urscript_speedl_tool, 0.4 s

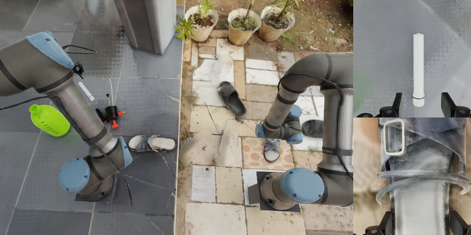R 563 1281 481, 0 100 -1, -99 0 15, 73. L -606 990 708, 1 100 -1, 76 0 65, 51. Camera 1269, -3 91 42, 100 3 0

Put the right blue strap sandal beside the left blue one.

speedl(in_tool([0.001, 0.003, -0.071, 0.00, 0.00, 0.06]), a=5) # right
rq_move(158) # right
speedl(in_tool([0.000, 0.000, 0.000, 0.00, 0.00, 0.00]), a=5) # left
rq_move(107) # left
